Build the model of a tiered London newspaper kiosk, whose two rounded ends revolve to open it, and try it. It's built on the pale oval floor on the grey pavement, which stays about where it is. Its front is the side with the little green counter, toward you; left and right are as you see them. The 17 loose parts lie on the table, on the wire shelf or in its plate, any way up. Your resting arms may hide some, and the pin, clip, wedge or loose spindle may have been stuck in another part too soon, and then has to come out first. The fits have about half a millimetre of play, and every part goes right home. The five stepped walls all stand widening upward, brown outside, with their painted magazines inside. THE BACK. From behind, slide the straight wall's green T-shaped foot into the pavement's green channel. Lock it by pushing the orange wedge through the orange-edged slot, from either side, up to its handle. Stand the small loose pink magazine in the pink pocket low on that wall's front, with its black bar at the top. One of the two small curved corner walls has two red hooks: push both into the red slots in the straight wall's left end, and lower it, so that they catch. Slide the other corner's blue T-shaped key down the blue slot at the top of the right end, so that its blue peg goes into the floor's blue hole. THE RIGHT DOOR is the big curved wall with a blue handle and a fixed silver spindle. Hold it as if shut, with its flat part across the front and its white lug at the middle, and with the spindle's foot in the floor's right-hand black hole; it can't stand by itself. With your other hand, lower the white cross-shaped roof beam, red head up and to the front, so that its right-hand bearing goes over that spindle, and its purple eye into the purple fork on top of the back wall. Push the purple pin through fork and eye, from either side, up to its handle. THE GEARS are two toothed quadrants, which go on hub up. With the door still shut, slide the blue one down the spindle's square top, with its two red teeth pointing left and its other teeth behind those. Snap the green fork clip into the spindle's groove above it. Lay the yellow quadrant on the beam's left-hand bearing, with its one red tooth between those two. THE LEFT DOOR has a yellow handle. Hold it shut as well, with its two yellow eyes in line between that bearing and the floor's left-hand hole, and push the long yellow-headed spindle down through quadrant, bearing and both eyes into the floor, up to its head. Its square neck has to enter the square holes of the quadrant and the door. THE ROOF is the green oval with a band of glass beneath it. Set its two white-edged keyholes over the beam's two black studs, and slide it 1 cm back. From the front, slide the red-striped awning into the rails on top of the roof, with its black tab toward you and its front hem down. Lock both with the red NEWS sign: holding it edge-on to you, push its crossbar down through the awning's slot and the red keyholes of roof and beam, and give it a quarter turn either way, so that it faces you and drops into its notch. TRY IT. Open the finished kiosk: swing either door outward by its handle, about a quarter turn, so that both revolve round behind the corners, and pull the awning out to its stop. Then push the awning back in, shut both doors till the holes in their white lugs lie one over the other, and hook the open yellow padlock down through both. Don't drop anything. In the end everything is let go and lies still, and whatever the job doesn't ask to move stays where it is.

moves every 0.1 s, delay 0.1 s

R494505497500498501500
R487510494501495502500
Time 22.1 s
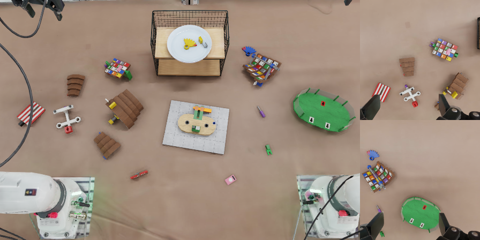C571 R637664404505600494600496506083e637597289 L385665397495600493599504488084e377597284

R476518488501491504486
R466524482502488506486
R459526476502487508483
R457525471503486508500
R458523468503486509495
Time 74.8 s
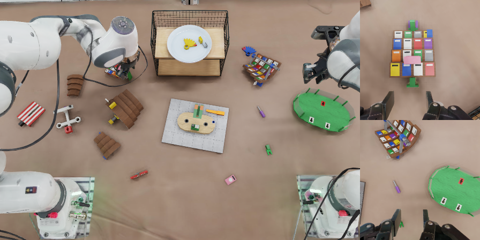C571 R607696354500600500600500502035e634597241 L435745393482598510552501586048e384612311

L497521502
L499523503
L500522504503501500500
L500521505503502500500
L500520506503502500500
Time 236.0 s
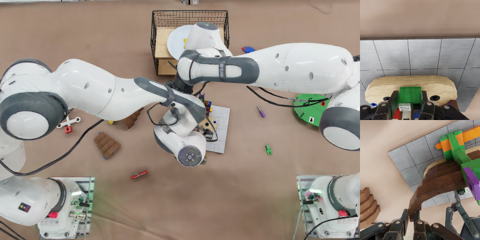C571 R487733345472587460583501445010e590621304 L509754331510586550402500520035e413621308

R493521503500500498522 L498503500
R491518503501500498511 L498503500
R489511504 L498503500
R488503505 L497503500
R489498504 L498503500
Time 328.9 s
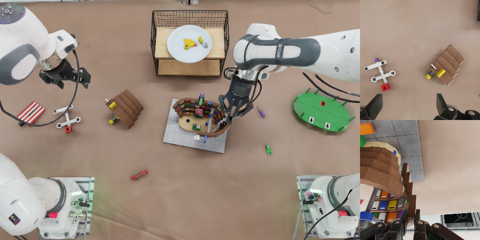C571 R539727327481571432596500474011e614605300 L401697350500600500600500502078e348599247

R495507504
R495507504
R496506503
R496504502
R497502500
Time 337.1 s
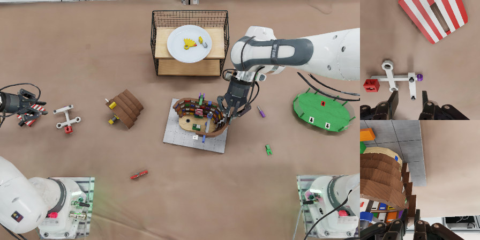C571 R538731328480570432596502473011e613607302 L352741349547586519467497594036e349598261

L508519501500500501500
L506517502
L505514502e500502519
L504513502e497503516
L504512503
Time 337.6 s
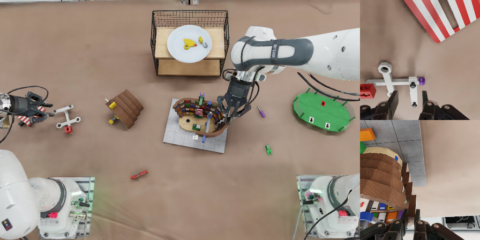C571 R538731328480570432596502473011e613607302 L355747349548586520467496594036e347599268

L504512503
L505511505
L507510506
L509510507
L510509508
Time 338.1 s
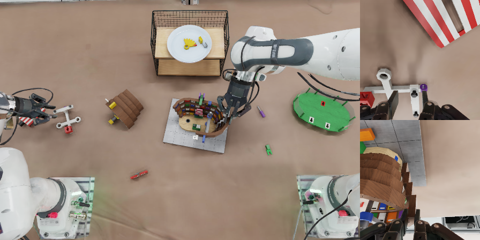C571 R538731328480570432596501473011e613607302 L356752349545588518468497595036e345600272

L512509508501499497500
L512507508501499496500
L511506508501499496500
L509504507501499496500
L507502507501499497500
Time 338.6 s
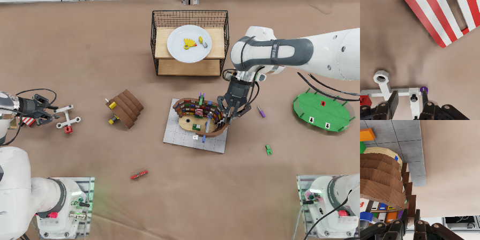C571 R538731328480570432596501473011e613607302 L357754349544588518468497595036e343601274

L506501506501499497500
L506501506
L506501506
L505501506
L504501505
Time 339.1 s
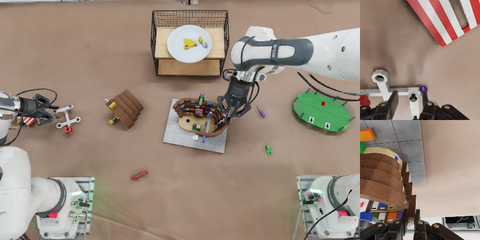C571 R538731328480570432596501473011e613607302 L358755350545587519468496595036e341602274

L502500504
L500499504
L499498503
L498498501
L498499500
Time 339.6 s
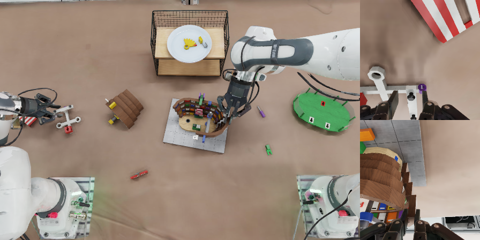C571 R538731328480570432596501473011e613607302 L359755351547586520467496594036e337604274

L499499499
L499499498
L499500498
L499500498
L499500498
L499500498
L499500498
L499500498
L499500498
L499500498
L499500498
L499500498
L500500498
L500500498
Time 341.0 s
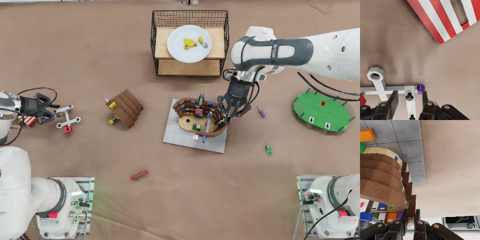C571 R538731328480570432596501473011e613607302 L359755351546586520467496594036e338603274

L501500498
hold
hold
hold
L501500499500500500464
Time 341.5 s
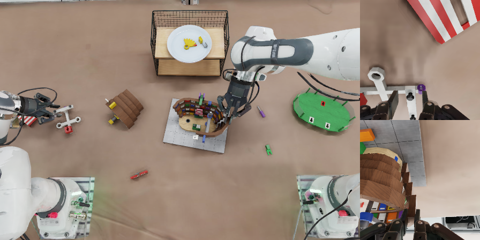C571 R538731328480570432596501473011e613607302 L359755351546586519468497595036e338603274

L500500499500500500464
L500500499500500500465
L500500499500500500480
L500500499500500500486
L500500499500500500486
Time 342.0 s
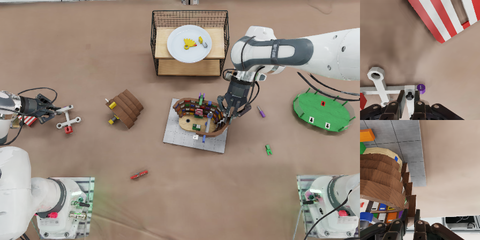C571 R538731328480570432596501473011e613607302 L359755351546587519468497595014e339603273

L500500499500500500487
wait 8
L499493500
L499486500
L500466501
L500450501
L504443499e536483444
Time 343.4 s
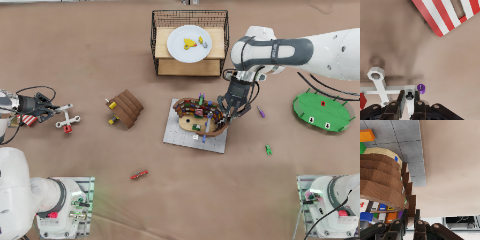C571 R538731328480570432596501473011e613607302 L360750351548586519468496595014e343601270

L507439497499500502490e525490432
L512435499500501501490e513498424
L514429504502502501490e505504418
L517423510506502499490e498509415
L520421514509501498490
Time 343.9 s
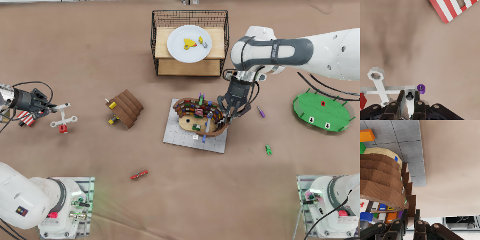C571 R538731328480570432596501473011e613607302 L364734347544589509472504596014e355596256

L522423513510501496490
L523427510509502497490
L525431509508502497490
L526433508507503498490
L530437508507503498490
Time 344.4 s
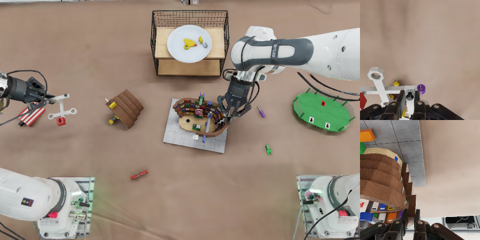C571 R538731328480570432596501473011e613607302 L373715348546588510475502597014e356599238

L532440508506504499490
L536445508506504499490e498512470
L540449508506504499490e497511475
L545455508506504498490
L551459508506503497490
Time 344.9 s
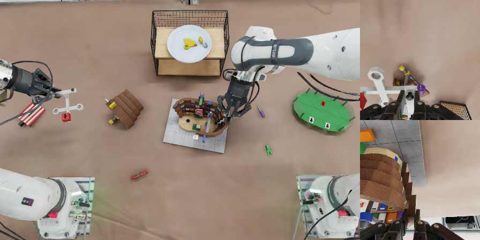C571 R538731328480570432596501473011e613607302 L384704349544589507480502598014e357601231

L556463508506503495490
L559465508506503495490
L560467510506503495490
L559468511506503495490
L559470512506503494490
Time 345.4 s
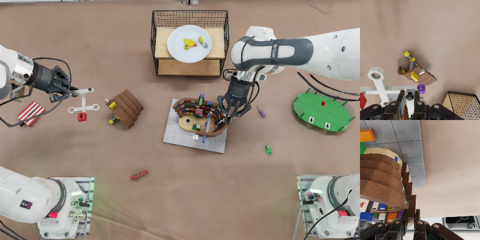C571 R538731328480570432596501473011e613607302 L402700347543590504485503599014e357600232

L559471513506503494490
L559474515505503495490e503494515
L560476516505503495490e508492520
L561478517504503496490
L561479518504503496490
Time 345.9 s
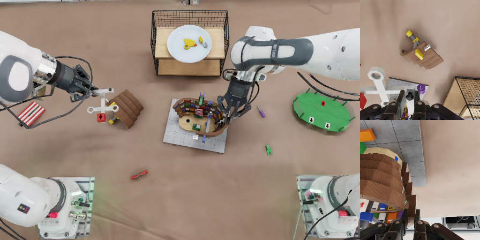C571 R538731328480570432596501473011e613607302 L421698346545589503491502600014e358599236

L562480517504503496490
L563479517504503495490
L564479516504503495490
L564479516503503495490
L565479516503502495490
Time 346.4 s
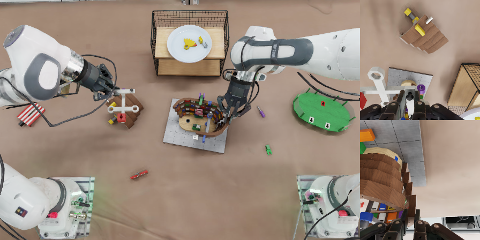C571 R538731328480570432596501473011e613607302 L440698347544590500496502600014e363596245

L565480516503502495490
L566480516504503495490
L566481516504503494490
L567481515503503494490
L567481515503502494490
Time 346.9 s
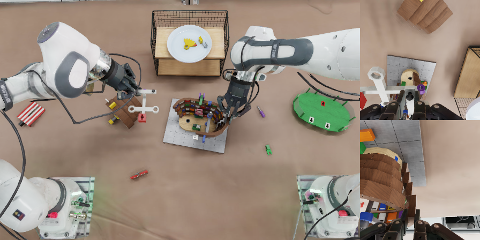C571 R538731328480570432596501473011e612607302 L461700347543590497502502600014e372594257

L568481515503502494490
L568481515503502494490
L569482514503503494490
L569482514503503494490
L569482514503504493490
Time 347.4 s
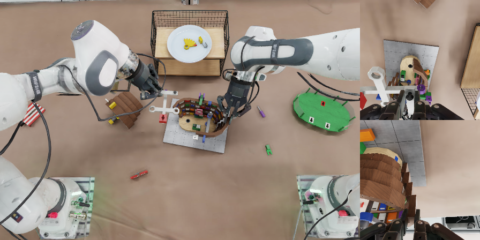C571 R538731328480570432596501473011e612607302 L478702347543590494507503600014e381594266

L569482514503504493490
L569483514503505493490
L569484514503505493490
L563489514503505493490
L558494514503504493490
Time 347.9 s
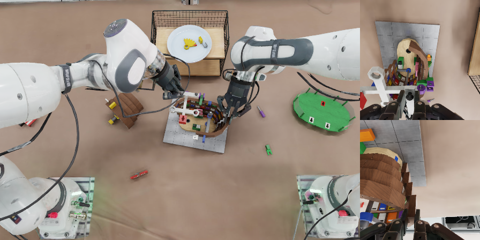C571 R538731328480570432596501473011e612607302 L499706347543590489516504599014e393597276

L545498514503503493490
L536501513504502493490
L527496513504502493490
L521490512505501493490
L519481512505501493490
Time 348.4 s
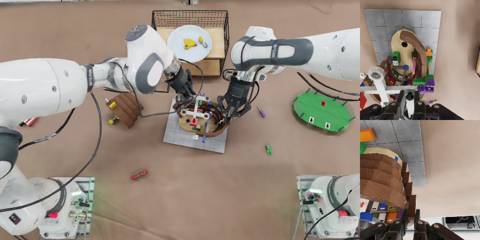C571 R538731328480570432596501473011e612607302 L506715348542590487518506598014e401601283

L518475512505501493490
L518472511505501493490
L518471511505501493490
L518472511505501493490
L517473510505501493490
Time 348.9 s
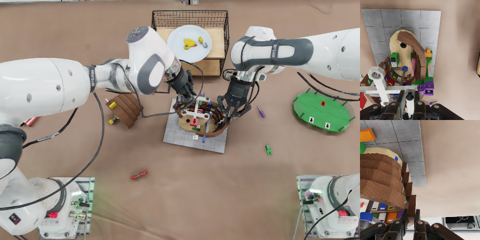C571 R538731328480570432596501473011e613607302 L506715348543589487518506598014e402602284

L515475509505500494490
L514476508504499495490
L511479506503498496490
R497501498 L507483505501498497490
R496501498 L505487504501498497490
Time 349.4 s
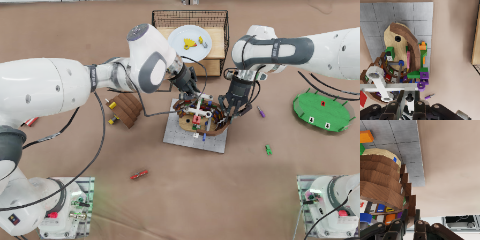C571 R539731329480570431596501473012e613607303 L509712350546588489520502598014e402602284

R496501498 L503489504501498498490
R496501498 L503490504
R496501498 L503490504
R496501498 L501484507499499486490
R496501498 L500478511497499473490
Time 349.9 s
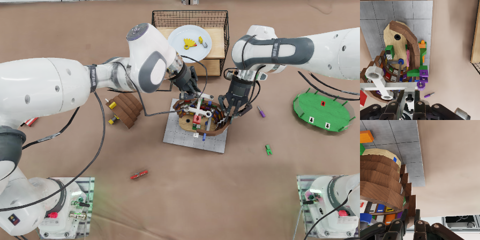C571 R539731329480570431596501473012e613607303 L511711350549586488520502598014e401602284

R496501498 L497481511498499477490
R496501497 L491486509499498487490
R496501497 L492488504500498495490
R496501497 L494490499
R497501499 L494495494
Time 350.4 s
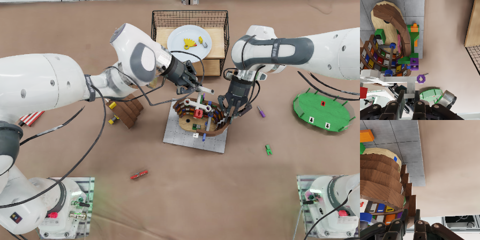C571 R539731328480570431596501473012e613607303 L512706354566574488519499598014e400601284

R498501499 L492501493
R498501500 L491504494
L490505494
L491504495
L494502496
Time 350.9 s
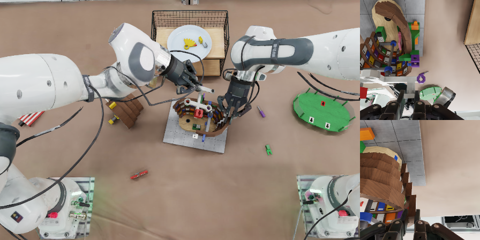C571 R538731328480570431596501473012e613607302 L511706353566574488519499598014e399601284

L497500497
L499499498
hold
hold
hold
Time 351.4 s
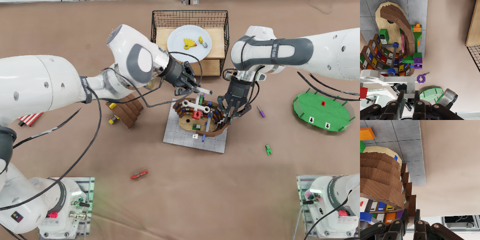C571 R538731328480570431596502474012e612607302 L510706352566574488519499598014e398600283

hold
L501502500498500495490
L501503499497499489490
L500506498495497480490
L499509497494495474490
L498510497494495476490
L499510499495495481490
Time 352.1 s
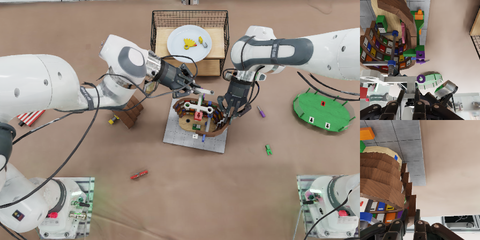C571 R538731328480570431596502474012e612607302 L510706351580558487517500599014e397600284

L502508502496497488490
L505506503497498494490
L506505504498498497490
L507504504
L506505504
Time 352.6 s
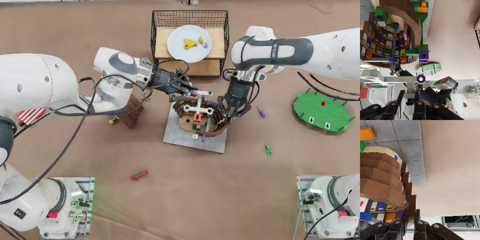C571 R538731328480570431596502474012e612607302 L508707350587547487514501599014e396601286

L505505504
L504506505
L504505504
L504503504
L504500504
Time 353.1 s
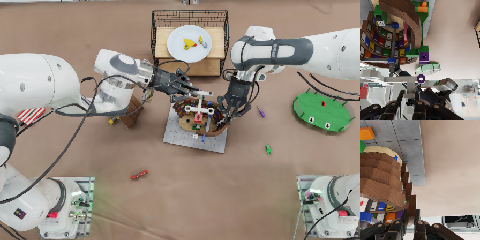C571 R538731328480570431596502474012e612607302 L509708350588546488513502599014e397601286

L503499503
L502498502
hold
hold
hold
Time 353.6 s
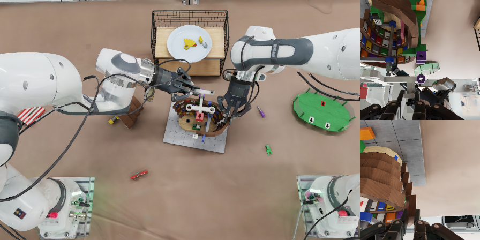C571 R538731328480570431596502474011e612607302 L510708351588546488513501599014e398602287

hold
L498502499
L497504498
L497506498
L497508498
L497507498
L498506498
L498504498
L498503498
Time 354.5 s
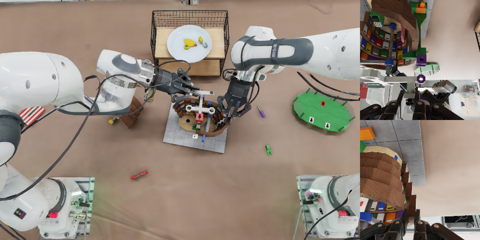C571 R538731328480570431596502474011e612607302 L510710351588546488513502599014e398602288

L498502498
L498501498
L498501498
L498501498
L498501498
L498501498
L498501498
L498501498
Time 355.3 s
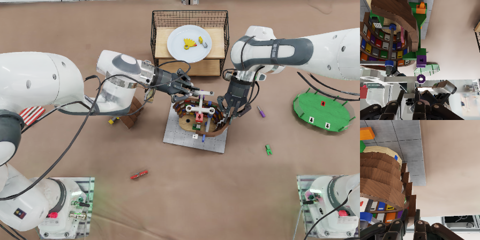C571 R538731328480570431596502474011e612607302 L510710351588546488513501599014e398602288

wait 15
L500499500
L500500500
L500502500
L500504500
L500505500
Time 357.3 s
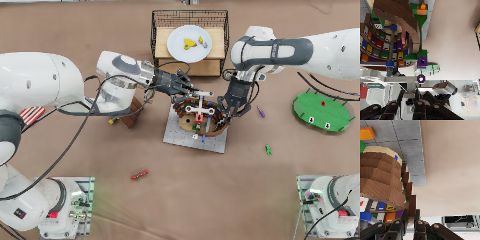C571 R538731328480570431596502474011e612607302 L509711350588546488513501599014e398602288

L500507500
L500507500
L500507500
L500507500
L501506501
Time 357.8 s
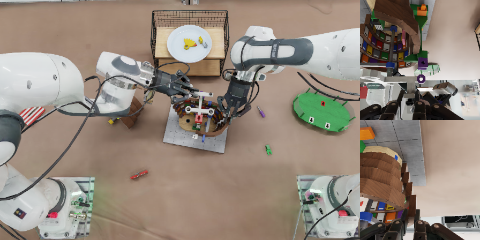C571 R538731328480570431596502474011e612607302 L509711350588546488513501599014e398602288

L501506501
L501506501
L501506501
L501505501
L501505501
L501505501
L501505501
L501504501
L502502501
L502502501
L502502501
L502501501
